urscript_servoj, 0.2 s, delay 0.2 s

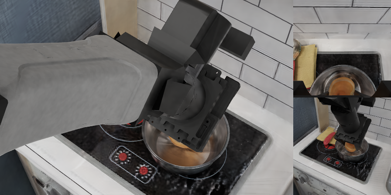R joints -2 103 63 -16 0 -2, 404 -11 35, 55 -1 -83, 0 -100 1, 43. Camera 102 -170 596, 46 34 -82, 60 -80 0
servoj([-0.0262, 1.7979, 1.1008, -0.2869, -0.0032, -0.0287])
rq_move(107)

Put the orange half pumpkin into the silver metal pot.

servoj([-0.0328, 1.8262, 1.1007, -0.2629, -0.0185, -0.0380])
rq_move(126)
